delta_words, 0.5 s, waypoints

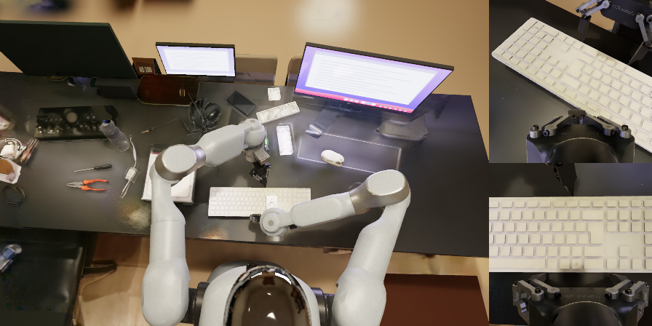R 90 1246 247, 1 97 24, 100 0 -2, 102. L 82 1230 380, 23 88 -41, -87 0 -50, 0. Camera 1282, 0 93 37, 100 1 0

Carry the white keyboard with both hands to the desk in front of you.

R left 10 down 26 away 13 tipaway 2 cw 1 tipleft 1 L right 1 down 33 near 17 tipnear 2 cw 1
